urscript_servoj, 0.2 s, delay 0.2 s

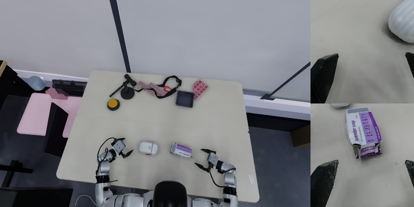R joints 0 -49 -9 3 25 5 71, 242 -189 55, 39 82 -43, 90 -44 -1, 82. L joints -3 51 11 4 -20 15 -60, 285 230 43, 57 -61 -55, -75 -66 -4, 82. Camera 71 57 1116, 42 2 -91, 6 -100 0
servoj([0.0061, -0.8495, -0.1506, 0.0461, 0.4448, 0.0931, 1.2364]) # right
rq_move(0) # right
servoj([-0.0568, 0.8895, 0.1884, 0.0682, -0.3410, 0.2626, -1.0410]) # left
rq_move(0) # left

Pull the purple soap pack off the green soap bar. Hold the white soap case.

servoj([-0.1899, -0.9436, 0.0011, -0.0081, 0.3750, 0.2423, 1.2901]) # right
servoj([-0.2509, 1.0364, 0.0288, 0.0496, -0.2966, 0.3123, -1.2196]) # left
